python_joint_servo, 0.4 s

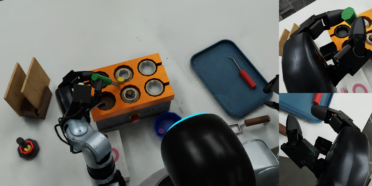R joints 14 -26 -57 -18 -31 23 58, 164 -347 78, 24 53 -81, 82 -56 -12, 31, tips 12 66 132, 12 102 132, -36 41 63. L joints -30 1 3 -42 34 84 -27, 328 81 207, 37 -91 -19, -93 -37 -1, 16, tips 5 -77 128, 5 -96 128, -41 -45 60. Camera -69 135 950, 40 -17 -90, -39 -92 0
right.servo_j([0.252, -0.450, -0.987, -0.311, -0.537, 0.398, 1.007])
right.gripper.move(0.031)
right.move_thumb(0.012, 0.066, 0.132)
right.move_index(0.012, 0.102, 0.132)
right.move_middle(-0.036, 0.041, 0.063)
left.servo_j([-0.517, 0.025, 0.048, -0.736, 0.587, 1.460, -0.468])
left.gripper.move(0.016)
left.move_thumb(0.005, -0.077, 0.128)
left.move_index(0.005, -0.096, 0.128)
left.move_middle(-0.041, -0.045, 0.060)

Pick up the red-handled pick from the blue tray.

right.servo_j([-0.078, -0.338, -0.548, -0.322, -1.281, 1.139, 0.820])
right.gripper.move(0.038)
right.move_thumb(0.012, 0.067, 0.132)
left.servo_j([-0.586, -0.061, 0.056, -0.590, 0.705, 1.355, -0.513])
left.gripper.move(0.000)
left.move_thumb(0.005, -0.077, 0.127)
